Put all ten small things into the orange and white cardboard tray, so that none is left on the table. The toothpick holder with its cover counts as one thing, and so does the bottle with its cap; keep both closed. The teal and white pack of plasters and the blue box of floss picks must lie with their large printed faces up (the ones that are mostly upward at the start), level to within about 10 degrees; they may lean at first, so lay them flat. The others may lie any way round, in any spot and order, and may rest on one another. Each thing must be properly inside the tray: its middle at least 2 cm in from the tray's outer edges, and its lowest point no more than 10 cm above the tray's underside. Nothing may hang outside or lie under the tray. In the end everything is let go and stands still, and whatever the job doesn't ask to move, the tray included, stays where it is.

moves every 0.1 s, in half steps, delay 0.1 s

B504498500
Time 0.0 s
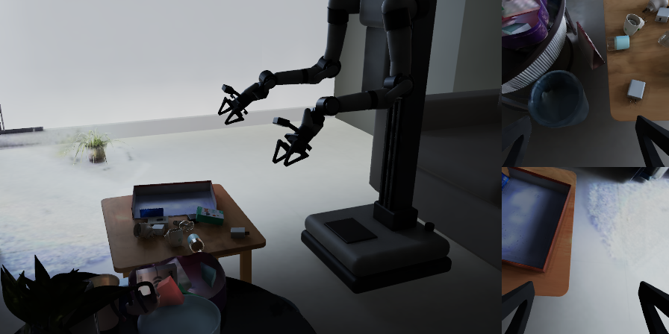C521 R467640756424564486465478591089e582590788 L520642623435565461467522592089e625589675

L501504503 B509496499
L503504503 B513494498
L504504501 B516492498
B517491498
B518491497
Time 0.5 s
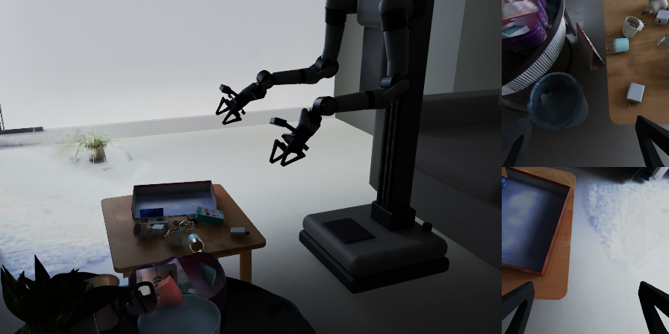C521 R464640756424564486465478591089e579590788 L516642623435565461467522592089e622589675

B518491497
B518491497
B517491497
B517491497
B517491497
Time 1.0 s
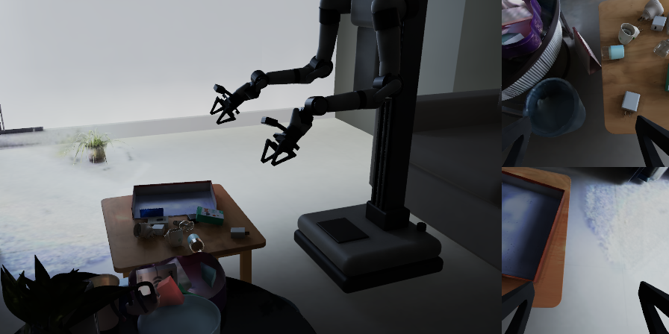C521 R458640758424564487466478592089e573590789 L509642625435565461467522592089e615589676

B517491497
B517491497
B518491497
B518491497
B518491497
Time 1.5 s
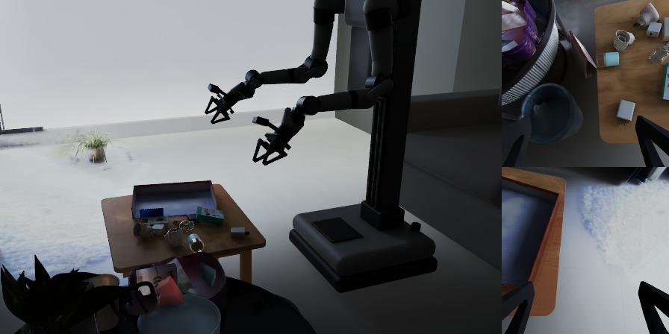C521 R453640760424564488467478592089e568590790 L503642626434565462468522592089e609589677

B517491497
B517491497
B517491497
B517491497
B518491497
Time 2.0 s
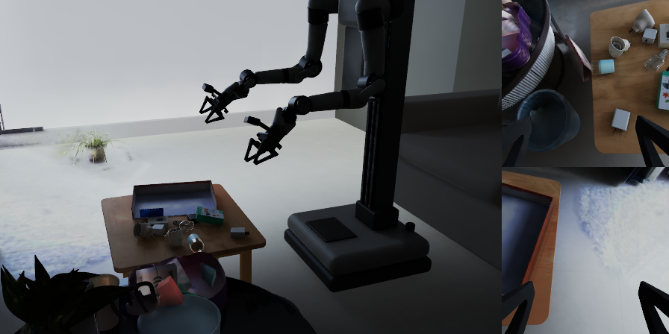C521 R447640762424564488467478592089e562590791 L496642628434565463469522593089e602589677

B518491497
B518491497
B517490497
B517490497
B517491497
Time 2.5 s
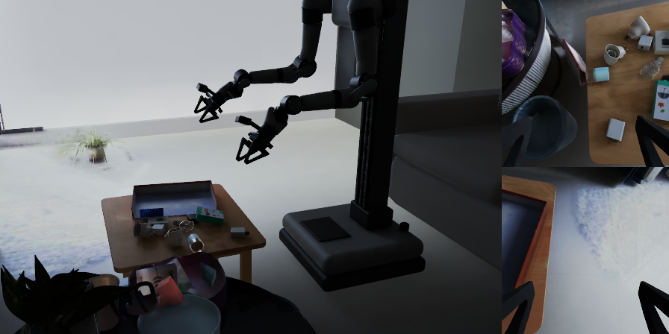C521 R440640764424564489468478592089e556590792 L488642629434565463470522593089e595589678

B517491497
B518491497
B518491497
B518491497
B517491497
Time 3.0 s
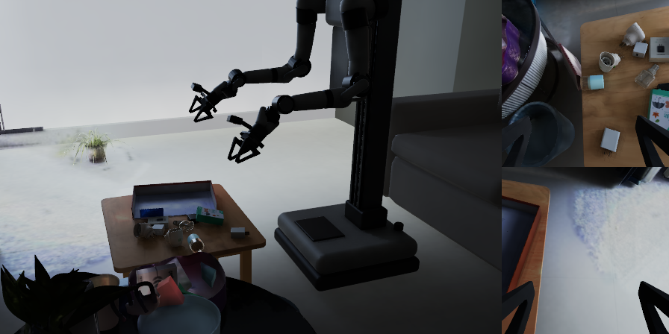C521 R435640766424564489469478593089e551590793 L481642631434565464470522593089e589589679

B517491497
B517491497
B517491497
B518491497
B518491497
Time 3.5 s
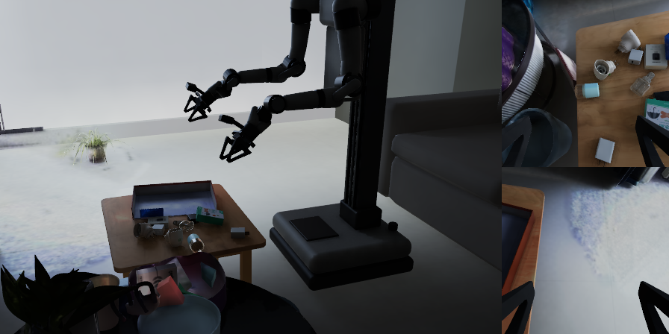C521 R428640769424564490470478593089e544590795 L474642633433565464471522593089e582589680

B518491497
B517491497
B517491497
B517491497
B517491497
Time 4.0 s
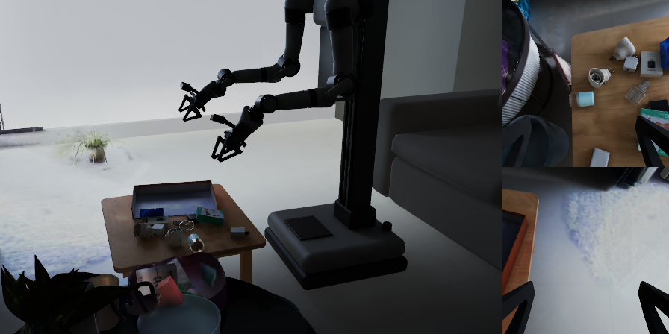C521 R423640770424564491470478593089e539590796 L468642635433565465472522593089e576589681

B518491497
B518491497
B518491497
B517491497
B517491497
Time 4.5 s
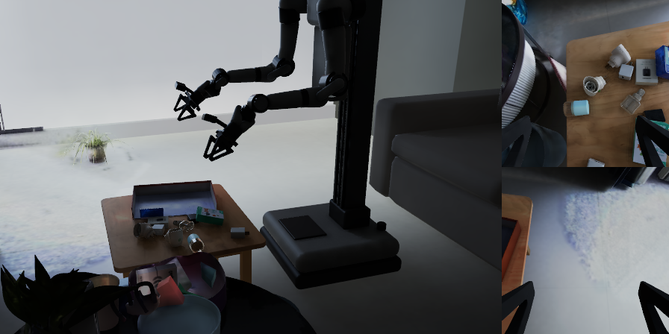C521 R416640773423564491471478593089e533590797 L460642637433565465473522594089e569589682

B517491497
B517491497
B518491497
B518491497
B518491497
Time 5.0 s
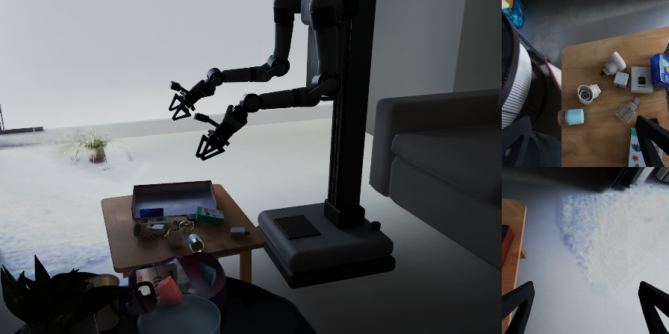C521 R411640775423564492472478593089e528590798 L454642638432565466473522594089e563589683

B518491497
B517491497
B517491497
B517491497
B517491497
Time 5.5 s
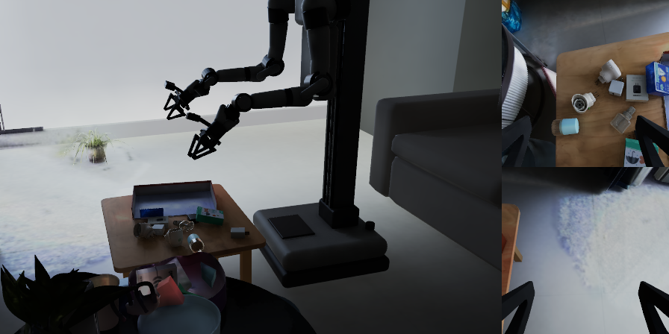C521 R405640778423564492473478594089e522590800 L446642641432565466474522594089e556589684

B518491497
B518491497
B518491497
B517491497
B517491497
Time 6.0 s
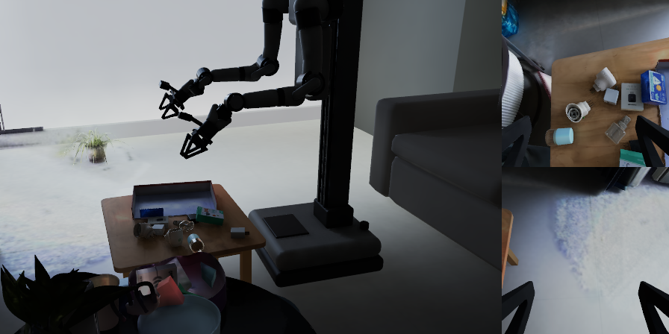C521 R399640780423564493473478594089e516590801 L439642643432565467475522594089e549589686

B517491497
B517491497
B518491497
B518491497
B518491497
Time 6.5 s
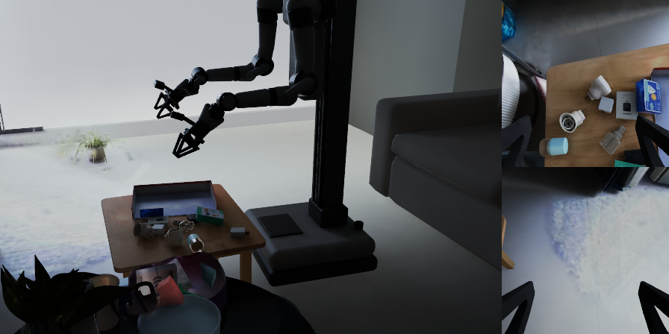C521 R394640782423564494474478594089e511590803 L433642645432565467476522595089e543589687

B518491497
B517491497
B517491497
B517491497
B517491497
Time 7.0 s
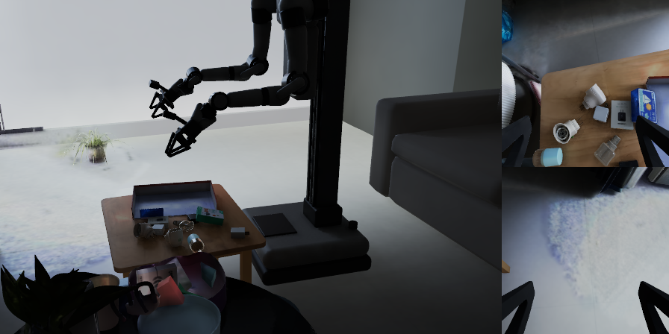C521 R388640785423564494475478594089e505590804 L426642647431565468476522595089e537589688

B518491497
B518491497
B518491497
B517491497
B517491497
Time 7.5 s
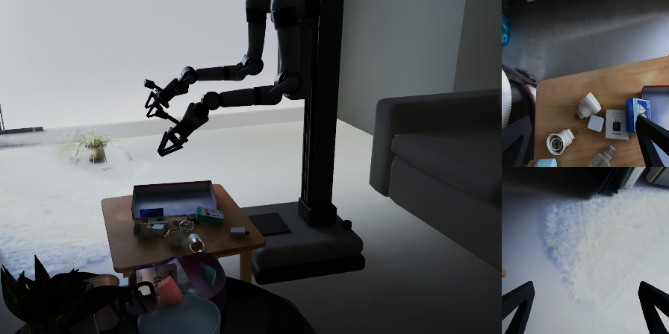C521 R381640787423564495476478595089e499590806 L418642649431565468477522595089e529589689

B517491497
B517491497
B518491497
B518491497
B518492497
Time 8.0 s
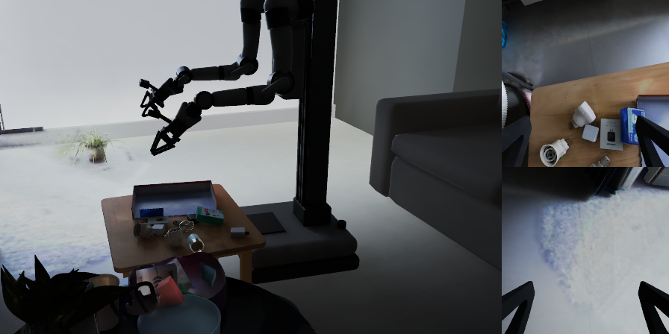C521 R376640790423564495476478595089e494590807 L412642651431565469478522595089e524589691

B518492497
B517491497
B517491497
B517491497
B518491497
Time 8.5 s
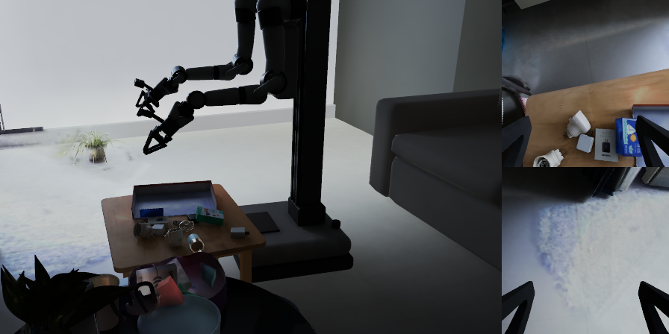C521 R370640792423564496477478595089e488590809 L405642654431565470479522595089e516589692

B518491497
B518491497
B518491497
B517491497
B517491497
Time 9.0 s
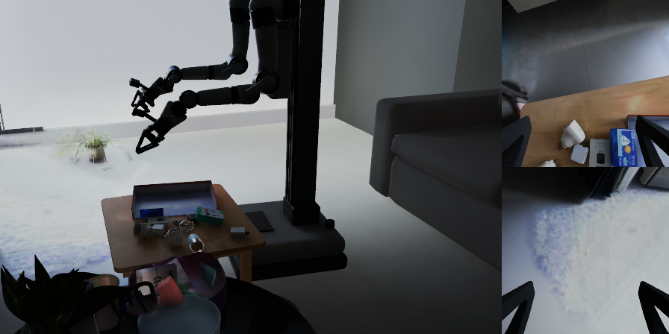C521 R364640795423564497478478595089e483590811 L398642656430565470479522595089e510589694

B513493498
B509496499
B505498499
hold
hold
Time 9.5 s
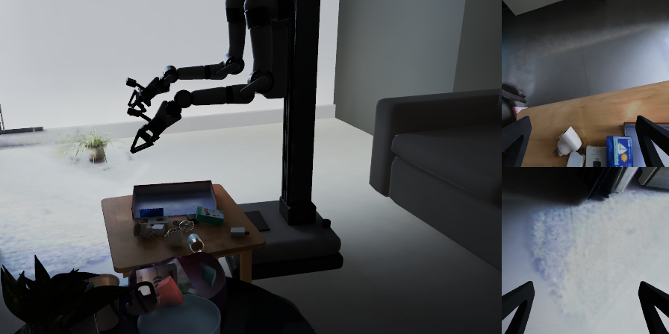C521 R361640796423564497478478595089e479590812 L394642657430565470480522595089e507589694

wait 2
L506498501495506495500
L514496501488514491500
L531492501474530480500
L546492498463542471500
L555490494459550466500
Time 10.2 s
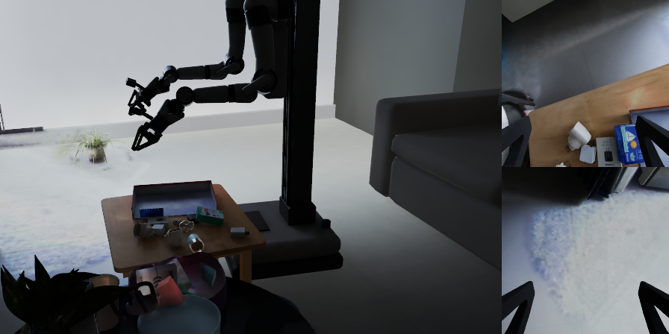C521 R361640796423564497478478595089e479590812 L399641659433570474502537593089e511585685

L559486491455554465500
L558484491457558466500
L552478487458558468500
L553476485458560470500
L551476491462562471500
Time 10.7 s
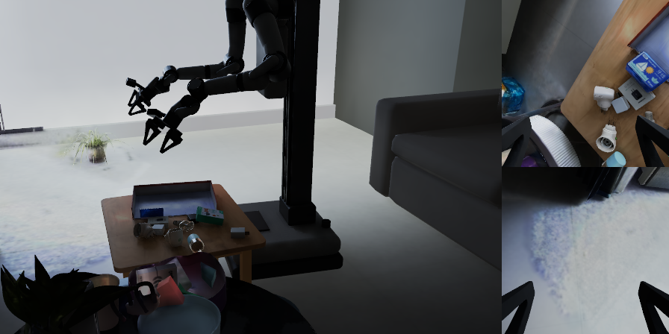C521 R361640796423564497478478595089e479590812 L415641660444580479558556560089e519567666

L552476489463564471500
L550474489463564471500
L552476489465566474500
L551478493469568474500
L553480492471568473500
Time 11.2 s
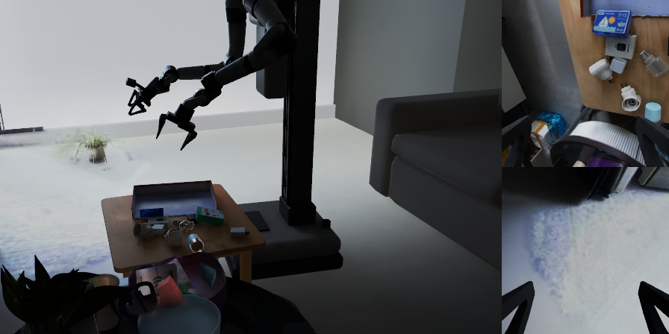C521 R361640796423564497478478595089e479590812 L427637661454587484588547505089e522546655

L554480496473568475500
L552480495474568478500
L556484498477570476500
L554484496479572477500
L554482498480572479500
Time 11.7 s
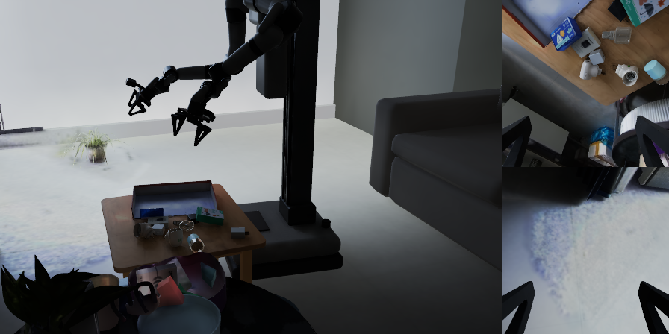C521 R361640796423564497478478595089e479590812 L442634662467594490578522442089e525530652

L552482497484572482500
L551482501487572483500
L545482500489570485500
L543484501491568486500
L531488501494548490500
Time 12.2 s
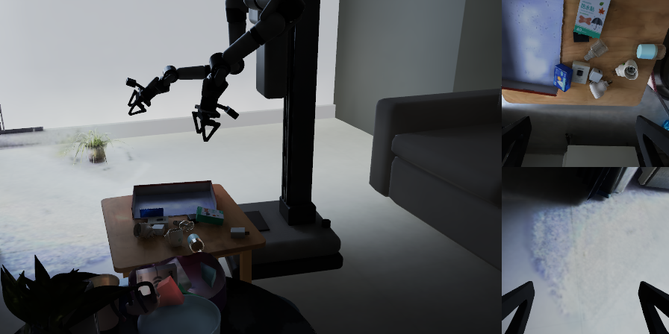C521 R361640796423564497478478595089e479590812 L457631662481598497522501402089e526522652

L520490501497530495500
L508494502498514498500
hold
hold
hold
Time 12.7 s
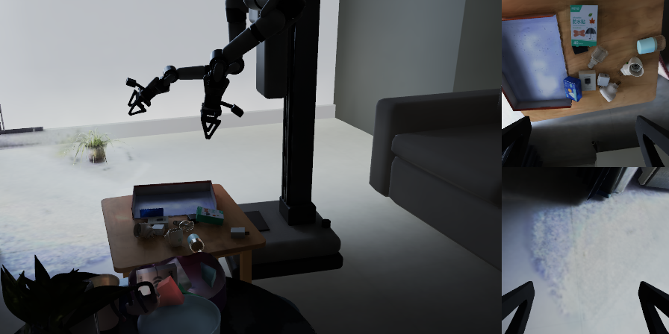C521 R361640796423564497478478595089e479591812 L460630662483598498510499400089e527522652

R500514500e500514500 L498512500e500514500
R500528500e500528500 L498526500e500528500
R500540500e500540500 L502540502e500540500
R500542500e500542500 L506546501e500542500
R500544500e500544500 L506546501e500542500
R500544500e500544500 L504546501e500542500
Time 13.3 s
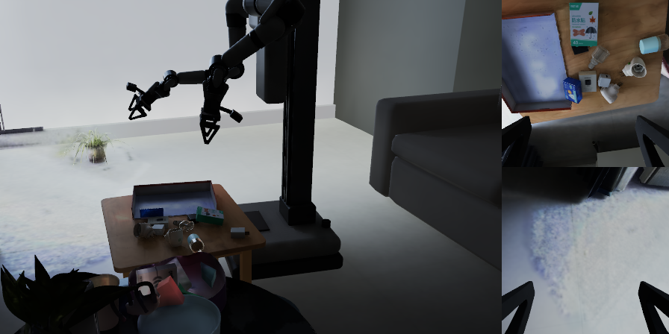C521 R361646796423564497478478595089e479596812 L459636662482598498509499400089e527528652

R500544500e500544500 L502546498e500544500
R500544500e500544500 L500544498e500544500
R500544500e500544500 L500544498e500542500
R500542500e500544500 L502544498e500542500
R500542500e500542500 L502544500e500542500
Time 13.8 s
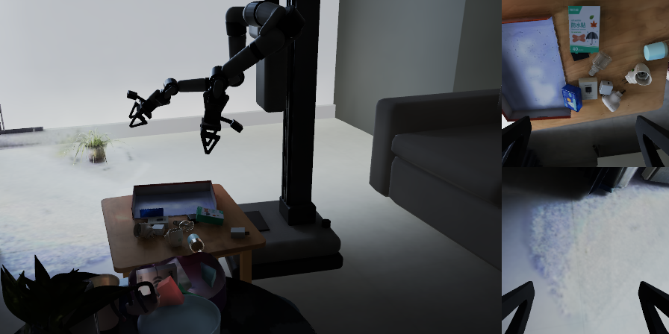C521 R361655796423564497478478595089e479605812 L460645663482598498509499400089e527537652

R500544500e500542500 L500544500e500542500
R500544500e500544500 L500544498e500542500
R500544500e500544500 L500544498e500544500
R500544500e500544500 L500544498e500544500
R500542500e500544500 L500544498e500542500
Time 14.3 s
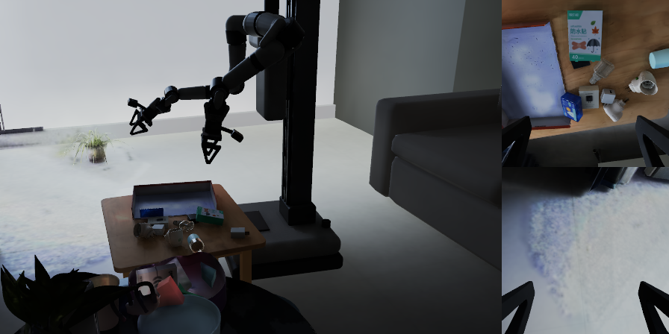C521 R361663796423564497478478595089e479613812 L459653662482598498509499400089e527544652

R500542500e500544500 L504546501e500542500
R500544500e500544500 L504546501e500542500
R500546500e500544500 L500544498e500542500
R500544500e500542500 L498542498e500542500
R500542500e500542500 L498544498e500544500
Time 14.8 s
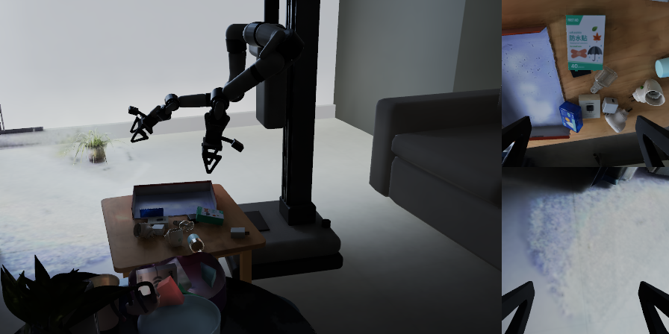C521 R361673796423564497478478595089e479623812 L460663663483598498509500400089e527554652

R500542500e500542500 L498544498e500544500
R500544500e500544500 L500544498e500542500
R500544500e500544500 L502546498e500542500
R500544500e500544500 L502546500e500544500
R500544500e500544500 L498544500e500544500
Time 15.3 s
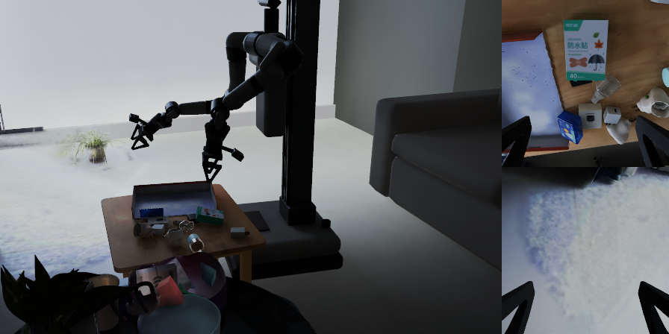C521 R361681796423564497478478595089e479631812 L460672663483598498509500400089e527563652

R500544500e500544500 L498544500e500544500
R500544500e500544500 L500544498e500542500
R500542500e500544500 L500544498e500542500
R500542500e500544500 L498544498e500542500
R500544500e500544500 L500544498e500544500
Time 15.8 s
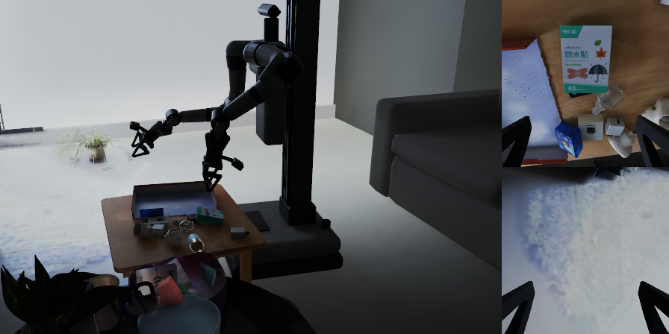C521 R361689796423564497478478595089e479639812 L460679663483598498509500400089e527571652

R500544500e500542500 L498542500e500544500
R500544500e500542500 L498544498e500544500
R500542500e500544500 L506546501e500542500
R500544502e500544500 L504544501e500542500
R500532500e500532500 L502532500e500530500
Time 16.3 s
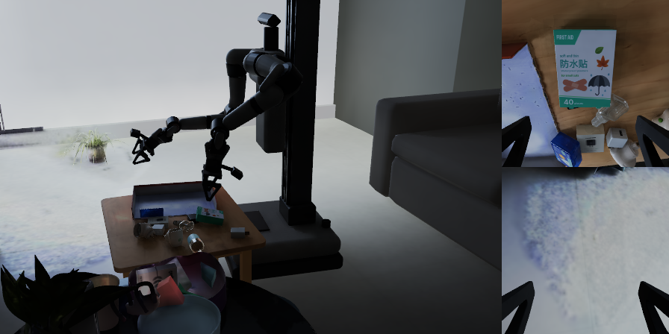C521 R361698796423564497478478595089e479647812 L459688662482598498509499400089e527579652

R500520500e500520500 L502520500e500518500
R500510500e500510500 L502512498e500510500
R500506498e500510502 L500510498e500508500
R498506498e500512502 L500510500e500508500
R498508500e500514502 L498508500e500510500
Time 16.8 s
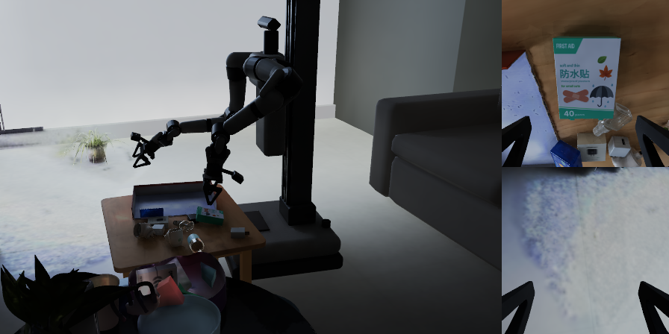C521 R361702797423564497478478595089e479651812 L460691663483598498509500400089e527582652

R500510500e500512500 L498510498e500510500
R500506500e500510500 L497508495e500508500
R500506500e500508502 L502508498e500506500
R500508498e500510502 L500508500e500508500
R500508500e500512502 L502510500e500510500
